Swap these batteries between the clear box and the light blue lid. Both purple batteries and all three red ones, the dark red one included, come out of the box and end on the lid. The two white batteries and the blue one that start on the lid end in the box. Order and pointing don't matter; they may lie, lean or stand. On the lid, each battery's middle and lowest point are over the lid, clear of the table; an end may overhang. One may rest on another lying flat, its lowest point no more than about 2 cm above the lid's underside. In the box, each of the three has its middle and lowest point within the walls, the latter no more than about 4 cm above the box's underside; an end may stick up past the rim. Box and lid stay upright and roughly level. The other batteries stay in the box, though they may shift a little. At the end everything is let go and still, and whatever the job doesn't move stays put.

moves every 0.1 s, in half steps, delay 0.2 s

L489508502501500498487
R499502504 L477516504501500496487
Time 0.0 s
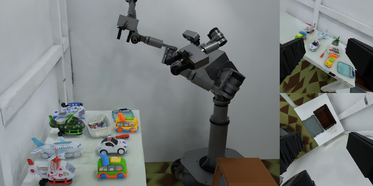C520 R466600808472595487413481547072e488593842 L538598613412534465455471585072e549614657

R499502504 L452538510501500492500
L429554514500502489500e490584556
L410570518500502483500e496602556
L400578523502502482500
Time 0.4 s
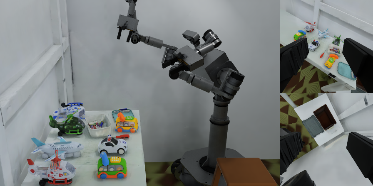C520 R466600808472595487413481547072e488593842 L530602614414536464454472584060e548622661

L398584522501502479500
L398584522501500479500
L398584522501500479500e511582498
L401580521501502479500e508568479
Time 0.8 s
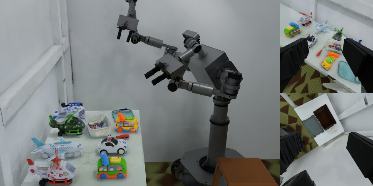C520 R466600808472595487413481547072e488593842 L508618618419547465451478584060e549643671

L401580515500500477500
L398580518499500478500
L399578518501500479500
L402576517501500479500e495506473
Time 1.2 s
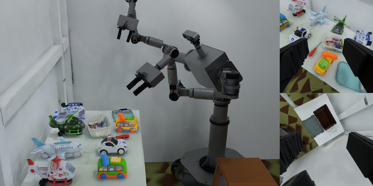C520 R466600808472595487413482547072e488593842 L485634622427559465448485584060e551656670

L402574517499500480500e492494465
L404574512499500480500
L409572516501500479500
L413568515501500481500
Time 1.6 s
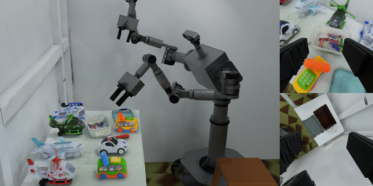C520 R466600808472595487413482547072e488593842 L463652627437569466446492584060e550656666

L436560511501500485500
L457552506500500487500
L480528503499500491500
L497512501
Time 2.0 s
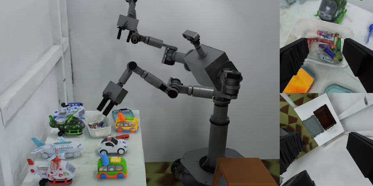C520 R466600808472595487413482547072e488593842 L445669630447578466445499584060e547646662

hold
hold
L499496502
hold
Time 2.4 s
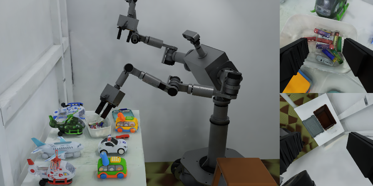C520 R466600808472595487413482547072e488593842 L445671630449579466445500584060e547644660

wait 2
L495510496
L492520493501502498500
L492532488
L488542487501502498500
L488542491501504498500
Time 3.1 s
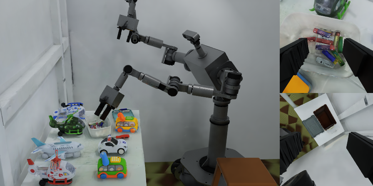C520 R466600808472595487413482547072e488593842 L443673629448579466446500584060e547644660

L490540492
L492530493
L495522496
L496512499
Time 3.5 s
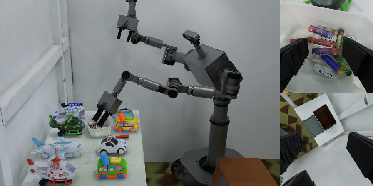C520 R466600808472595487413482547072e488593842 L440682627448579468448500585060e547645657

L498506499
hold
hold
hold
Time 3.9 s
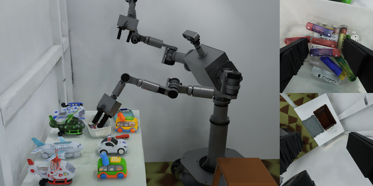C520 R466600808472595487413482547072e488593842 L440684627449580468448501585060e547646657

hold
L500500500500502500484
L500500500500502500484
L501500498500500500494
L500500500500500500495
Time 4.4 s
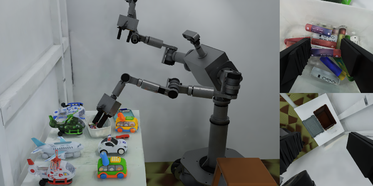C520 R466600808472595487413482547072e488593842 L440684627448579468448501586050e547646657

L500500500500500500495
L500486500500500500505
L500474500
L510450514503506497500
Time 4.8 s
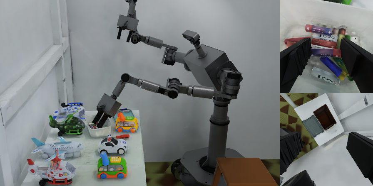C520 R466600808472595487413482547072e488593842 L440684627448580468448501585049e547645657

L519428528505510493500
L536440554507514486500
L551466574510518478500
L561502589510518478500
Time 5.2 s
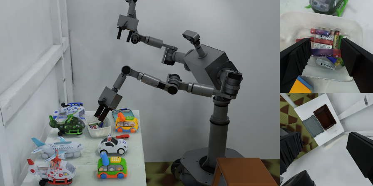C520 R466600808472595487413482547072e488593842 L444673630451583472452501588049e546640658

L568532598508520477500
L559548588509520476500
L550552574510518478500
L532546546509516482500
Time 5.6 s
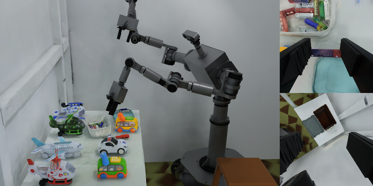C520 R466600808472595487413482547072e488593842 L458676650464592485466502594049e547639664

L516542525506514483500
L508530512503508491500
L504522501
L500512500
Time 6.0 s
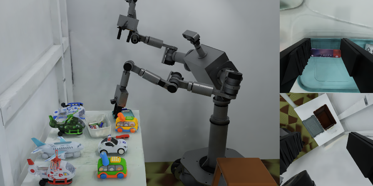C520 R466600808472595487413482547072e488593842 L464686660476597494477500597049e547641666

L500506500
hold
hold
hold
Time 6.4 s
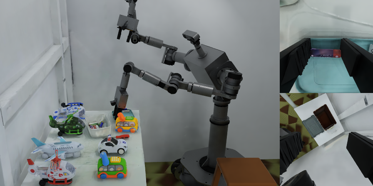C520 R466600808472595487413482547072e488593842 L464688659476597494477500597049e547642666

hold
L500502500501500498514
L500502500501500498507
hold
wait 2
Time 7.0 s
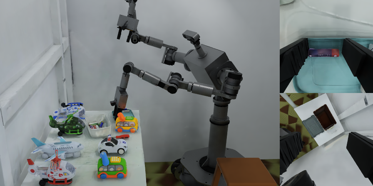C520 R466600808472595487413482547072e488593842 L464688660477597495478500597057e547642666

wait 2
L502484501
L506468502
L514466520497498508500
L522470538495496513500
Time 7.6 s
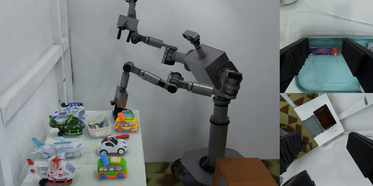C520 R466600808472595487413482547072e488593842 L465686660477597495478500597057e547642667

L538488570496496518500
L551500593496496518500
L545508585496496518500
L538510571496496518500e531578507
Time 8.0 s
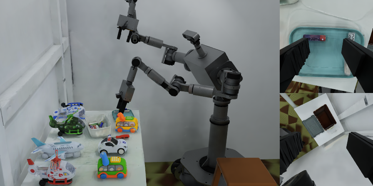C520 R466600808472595487413482547072e488593842 L472680673466594490474500596057e552653678

L522512538494498515500
L506508513493500512500
L503508503
hold
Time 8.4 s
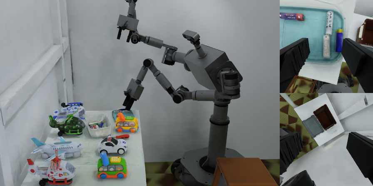C520 R466600808472595487413482547072e488593842 L478682682456589487471500596057e558665683

Le497500490
Le497500490
hold
hold
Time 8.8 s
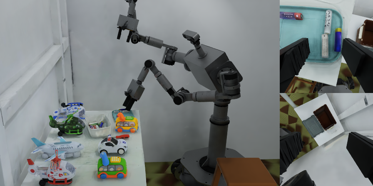C520 R466600808472595487413482547072e488593842 L478682683455588486471500596057e559667682

hold
hold
hold
hold
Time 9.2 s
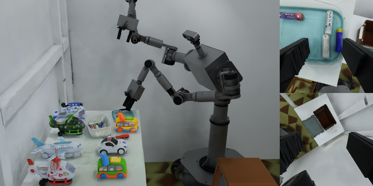C520 R466600808472595487413482547072e488593842 L478682683455588486471500596057e559667682

L499506497500498500464
L497512497500498500464
L496518499501500498490
L496522499e496512471
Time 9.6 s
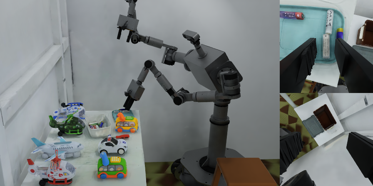C520 R466600808472595487413482547072e488593842 L478683682455588486471500596027e559667681

L497518497e494514464
L496516492
L499510497
L500504500
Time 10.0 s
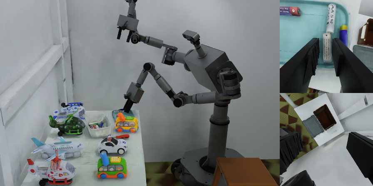C520 R466600808472595487413482547072e488593842 L477687682456589486471500596022e558669677

Le495500479
Le495502479
hold
hold
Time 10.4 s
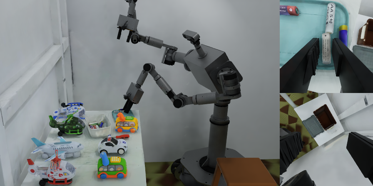C520 R466600808472595487413482547072e488593842 L476688682456589487470500596022e558669675

hold
hold
hold
hold
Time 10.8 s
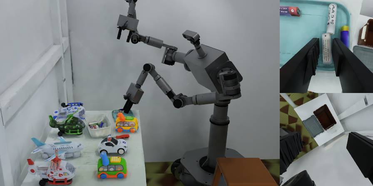C520 R466600808472595487413482547072e488593842 L476688682456589486470500596022e558670675

hold
hold
L500500500500500500487
L500500500500500500487
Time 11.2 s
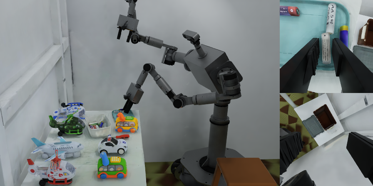C520 R466600808472595487413482547072e488593842 L476688682456589486471500596022e558670674

hold
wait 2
L500486500500500500506
L500472500
L486444486500500504500
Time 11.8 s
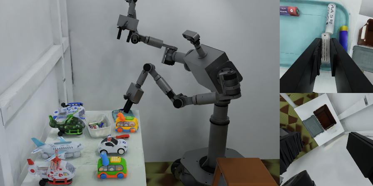C520 R466600808472595487413482547072e488593842 L477687682456589486471500596013e557668674

L474422471e469442467
L451432448501498509500e467442450
L432448424500496513500
L422474410500496511500
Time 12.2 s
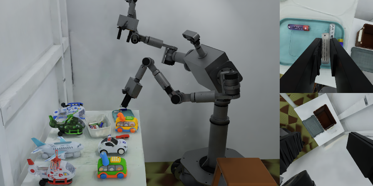C520 R466600808472595487413482547072e488593842 L470674676452587487470498595013e553660669

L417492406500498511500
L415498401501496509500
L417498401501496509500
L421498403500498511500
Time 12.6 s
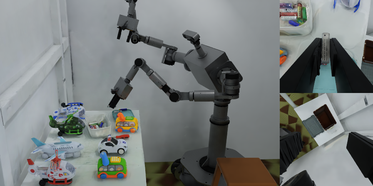C520 R466600808472595487413482547072e488593842 L452671656446583486468496595013e549652658

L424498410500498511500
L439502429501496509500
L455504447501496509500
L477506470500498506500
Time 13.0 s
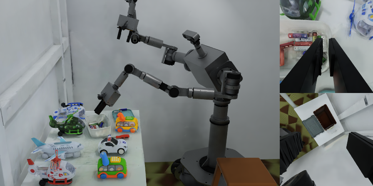C520 R466600808472595487413482547072e488593842 L437671639440579485468493594010e547643651

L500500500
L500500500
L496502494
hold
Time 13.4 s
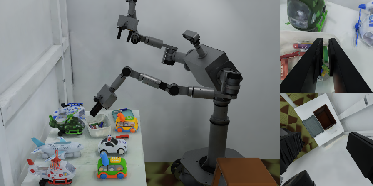C520 R466600808472595487413482547072e488593842 L433672634437576485467491594009e547640649

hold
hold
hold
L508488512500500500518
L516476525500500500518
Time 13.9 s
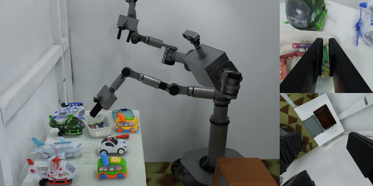C520 R466600808472595487413482547072e488593842 L433672634438577485467492594009e547640650

L524478551490514492500
L531480573480528486500
L529510579474534484500
L526536574473536481500
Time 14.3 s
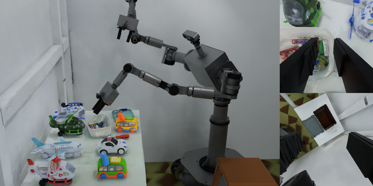C520 R466600808472595487413482547072e488593842 L437668641440578485473498596027e547641652

L517540551476530483500
L509532527481526487500
L504516512492514493500
hold
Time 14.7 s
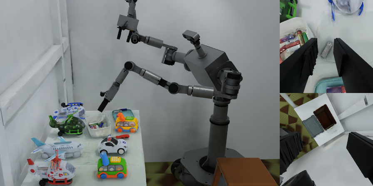C520 R466600808472595487413482547072e488593842 L442675655447583484502520598027e547641659

hold
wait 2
L497508497502502501500
L494518493504504500500
L491534490507504498500
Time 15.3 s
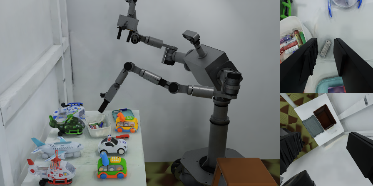C520 R466600808472595487413482547072e488593842 L442675655447583485503520598027e547641659

L488542491510506497500
L491542495510506497500
L491536497510504497500
L492530497507504498500
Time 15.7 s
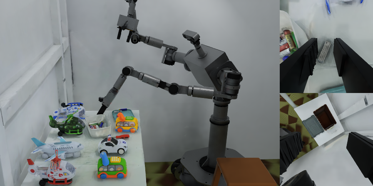C520 R466600808472595487413482547072e488593842 L440684654448585493508514599027e547642657

L497522497e500508496
L498514499
L500508500
L499502502506500500500
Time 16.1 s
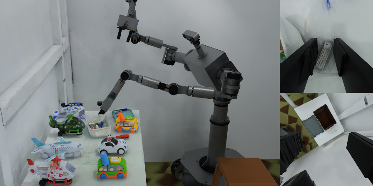C520 R466600808472595487413482547072e488593842 L438688653448585496510510599027e547642655

L500502504511500500500
L500502504511500500500
L500504504508500501500
hold
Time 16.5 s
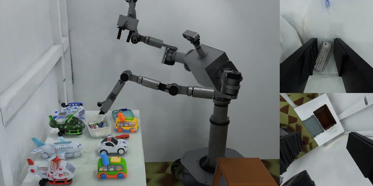C520 R466600808472595487413482547072e488593842 L438688654448585501510504599027e547642654

hold
hold
hold
L500500500500500500482
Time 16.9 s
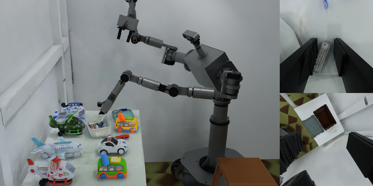C520 R466600808472595487413482547072e488593842 L438688655447585503510503599027e547643654

L500500500500500500482
L500500500500500500495
hold
hold
